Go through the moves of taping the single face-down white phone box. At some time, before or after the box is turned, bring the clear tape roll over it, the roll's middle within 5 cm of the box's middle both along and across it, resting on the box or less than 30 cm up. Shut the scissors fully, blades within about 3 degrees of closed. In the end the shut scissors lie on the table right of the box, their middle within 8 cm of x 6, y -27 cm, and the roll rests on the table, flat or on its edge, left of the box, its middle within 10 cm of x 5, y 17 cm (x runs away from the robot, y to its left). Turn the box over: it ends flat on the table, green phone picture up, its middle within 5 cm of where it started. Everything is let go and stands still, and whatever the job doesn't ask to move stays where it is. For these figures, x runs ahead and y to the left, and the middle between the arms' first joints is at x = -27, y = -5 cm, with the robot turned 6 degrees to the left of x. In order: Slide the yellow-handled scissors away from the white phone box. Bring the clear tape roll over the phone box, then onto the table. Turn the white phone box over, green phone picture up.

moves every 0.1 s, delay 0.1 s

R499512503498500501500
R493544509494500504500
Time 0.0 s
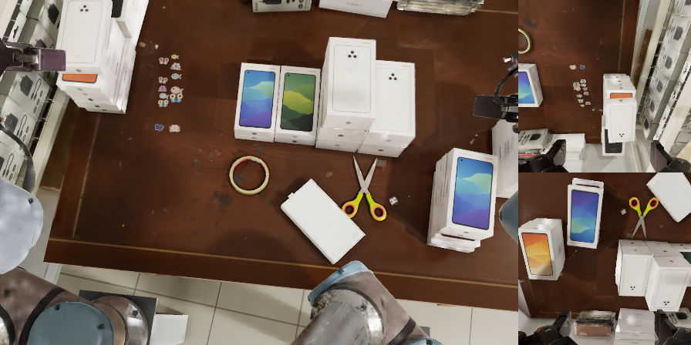C572 R588652319504589546400501508088 L418649337503587550400498509088

R482590515486501507500
R464639515478501510500
R466623511481501508500
R447650500476501507500
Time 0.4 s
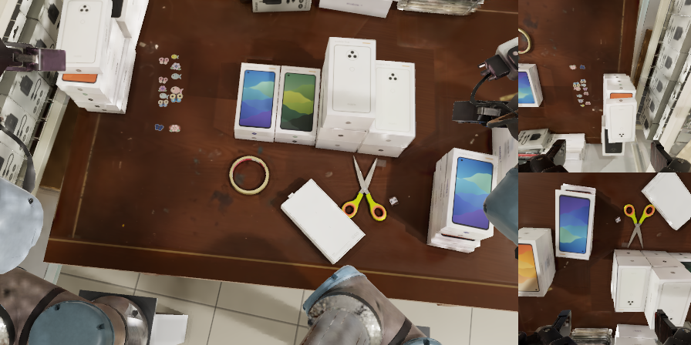C572 R585670322500593538400496509088 L418649337503587550400498509088

R457612496482500504500
R442633481478500502500
R454600481483500501500
R444614466480500498500
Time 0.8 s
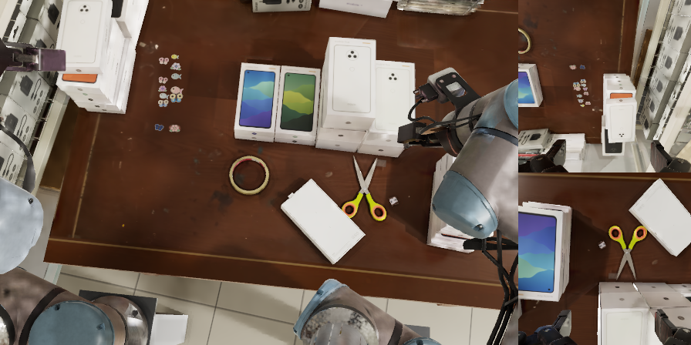C572 R573701321496598521401494510088 L418649337503587550400498509088

R443611455480499496500
R455587461485499496500
R464570463488499496500
R477543475492500498500
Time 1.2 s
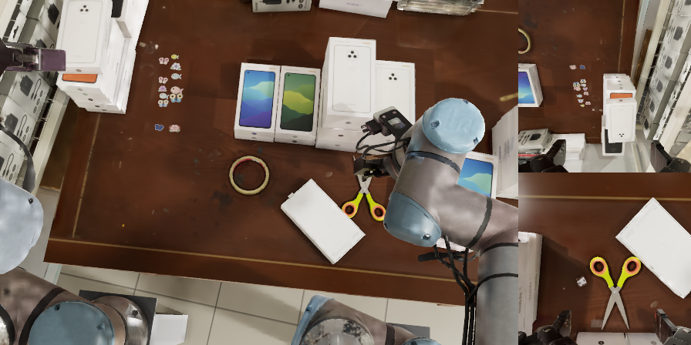C572 R561727313498600505401497510088 L418649337503587550400498509088

R487526484495500499500
R493513491
R497507496
R499503498
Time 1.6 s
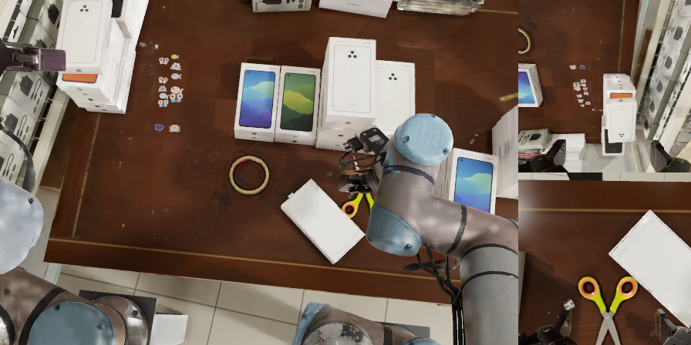C572 R557735308499600500401499510088 L418649337503587550400498509088

hold
hold
R501508504
R503525511
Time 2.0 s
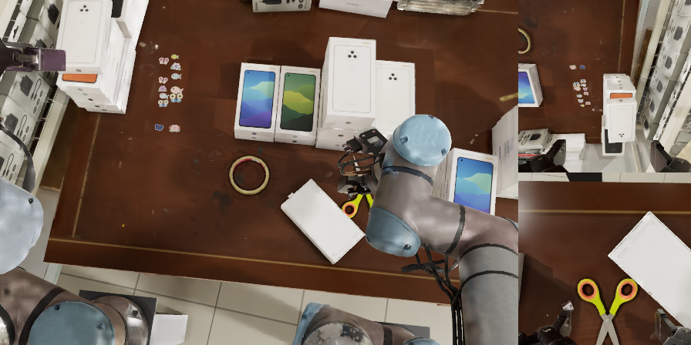C572 R557735307499600500401500510088 L418649337503587550400498509088

R504541517
R504545518
R503537514
R502524509
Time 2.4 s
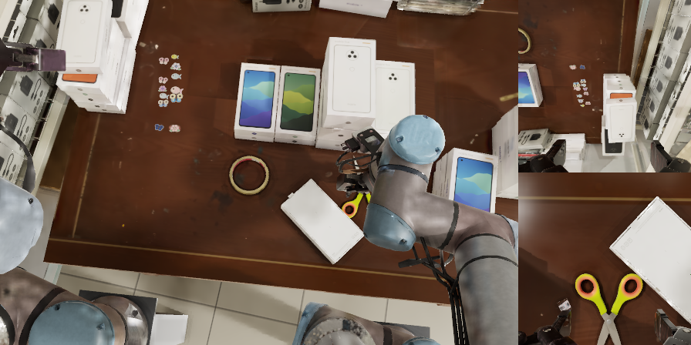C572 R557744311500600500401500510088 L418649337503587550400498509088

R501513505
R500506502
R500503501
hold
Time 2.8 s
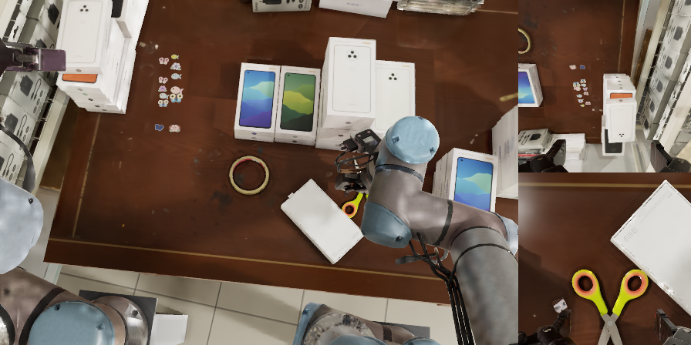C572 R557748312500600500401500510088 L418649337503587550400498509088

hold
hold
hold
hold
R500500500500500500483
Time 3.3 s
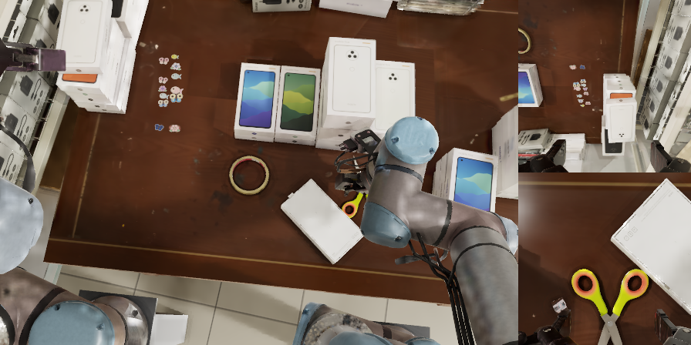C572 R558748312500600500401500510088 L418649337503587550400498509088

R500501500500500500483
R500502500500500500483
R501503500
R501504500500500500489
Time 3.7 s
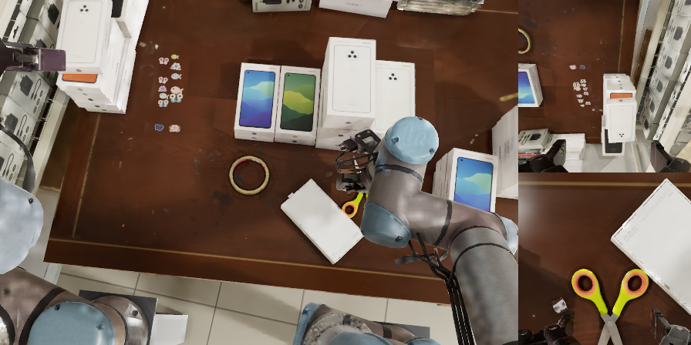C572 R558748312500600500401500510076 L418649337503587550400498509088

R501504500
R501505500
R500504500
R500504500
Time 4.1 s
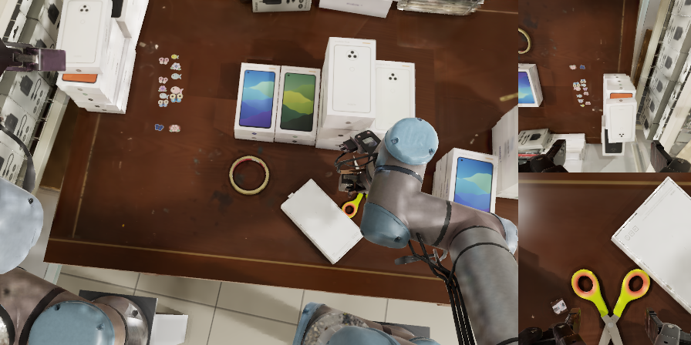C572 R558749312500600500401500510070 L418649337503587550400498509088

R500504500
R500504500
R500505500
R500505500
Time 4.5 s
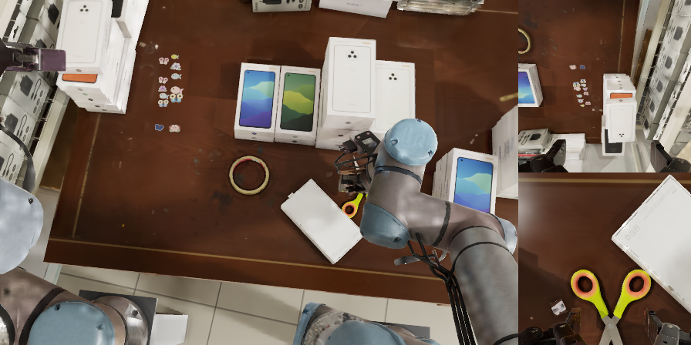C572 R558750312500600500401500510070 L418649337503587550400498509088

R501505500
R501505500500499500500
R501504500
R501504500
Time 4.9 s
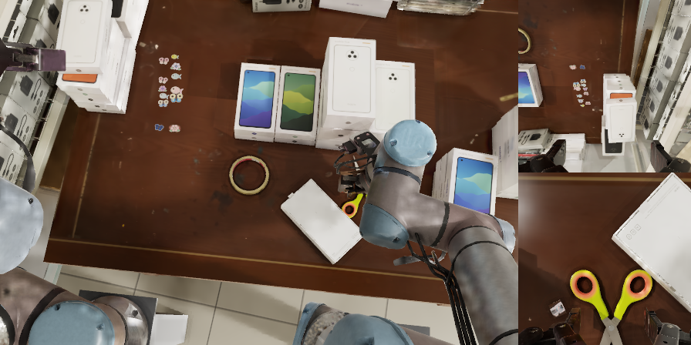C572 R558751312500600500400500510070 L418649337503587550400498509088

R500504500
R500504500
R500504500
R500505500
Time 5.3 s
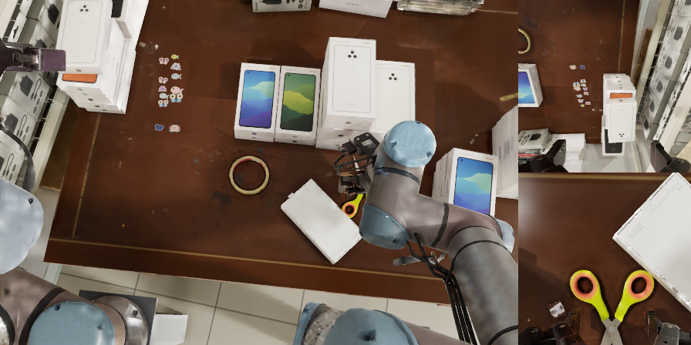C572 R558752312500600500400500509070 L418649337503587550400498509088

R500505500
R500505500
R500504500
R500504500
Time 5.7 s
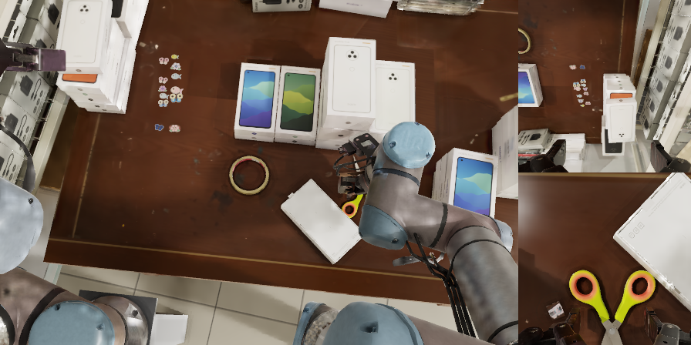C572 R558753312500600500400500509070 L418649337503587550400498509088

R500504500
R500504500
R500504500
R500505500
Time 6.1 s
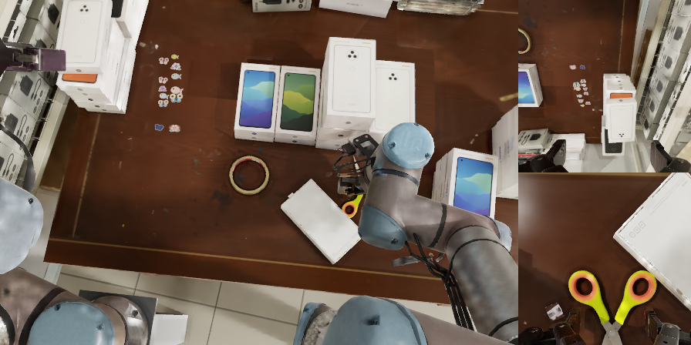C572 R558754312500600500400500509070 L418649337503587550400498509088

R500505500
R500505500
R500504500
R500504500
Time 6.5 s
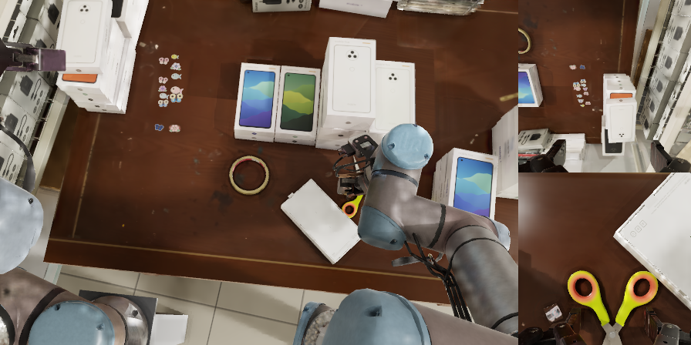C572 R558755312500600500400500509070 L418649337503587550400498509088

R500504500
R500504500
R500503500
R500503500
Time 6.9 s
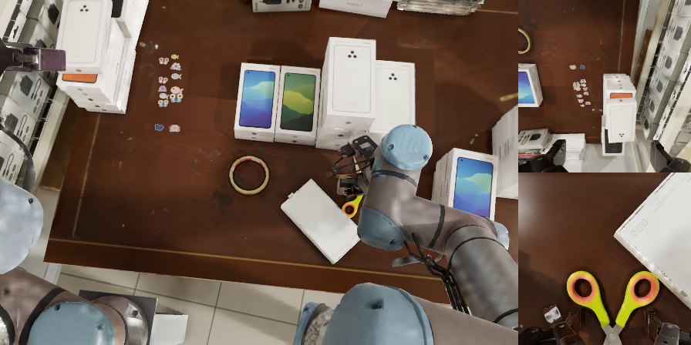C572 R558756312500600500400500509070 L418649337503587550400498509088

R500503500
R500503500
R500503500
R500503500
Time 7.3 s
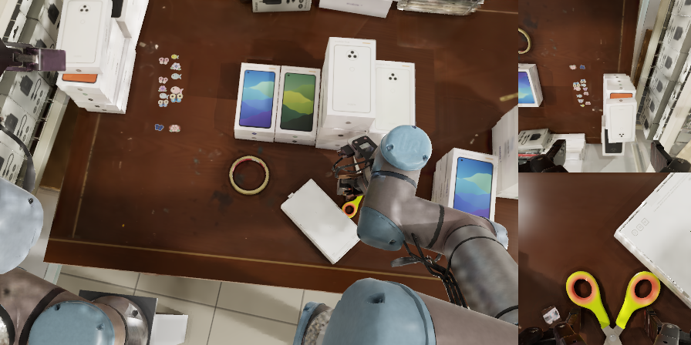C572 R558756312500600500400500509070 L418649337503587550400498509088

R500502500
R500502500
R500500500
hold
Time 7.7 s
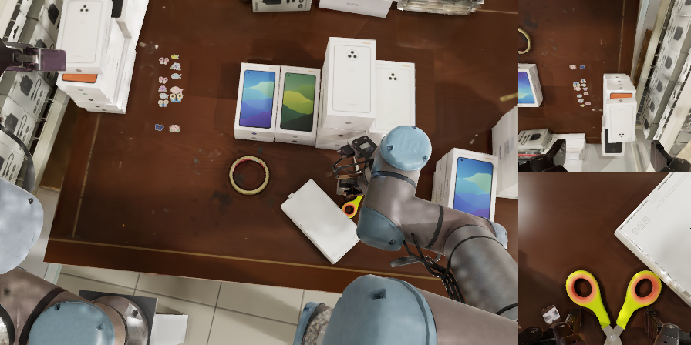C572 R558757312500600500400500509070 L418649337503587550400498509088

R500499500
R500498500
R500497501
R501496501
R501496502
R501497502
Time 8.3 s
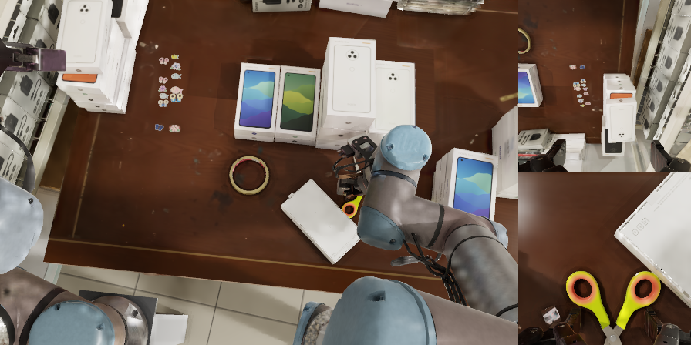C572 R558756312500600500400500509070 L418649337503587550400498509088

R500498501
R501495501501500500460
R501491500501500499460
R501492500501500499460
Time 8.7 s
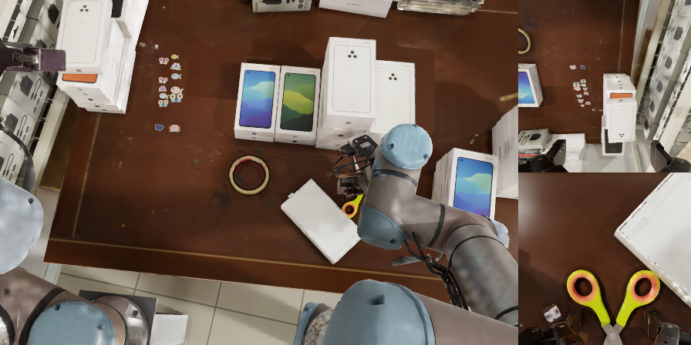C572 R558756313500600500400500509070 L418649337503587550400498509088

R500493500
R500496500500500500460
R500498500500500500460
R500499500500500500470
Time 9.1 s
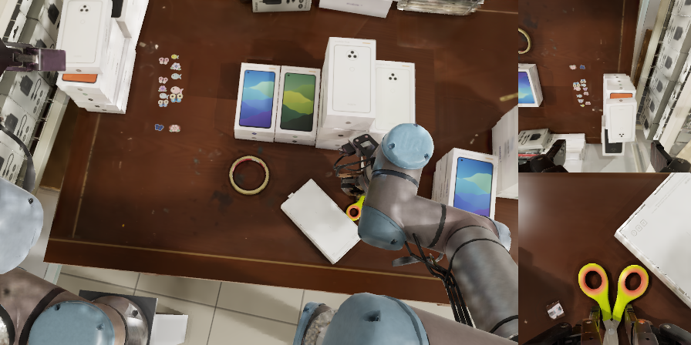C572 R558754313500600500400500509030 L418649337503587550400498509088

R500500500500500500471
R500500500500500500475
R500500500500500500481
R500500500500500500481
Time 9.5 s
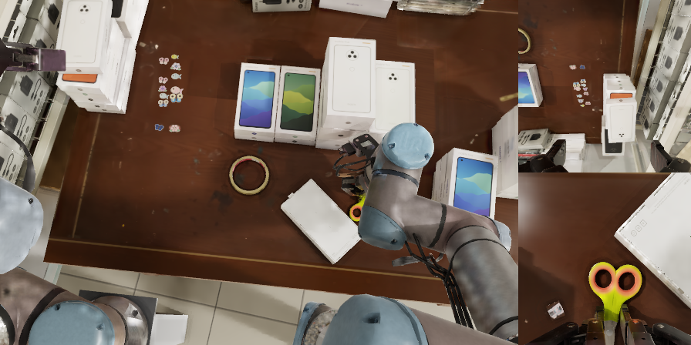C572 R558754313500600500400500509020 L418649337503587550400498509088

R506496496500500500481
R511491492
R512493491
R511495491
R508499492
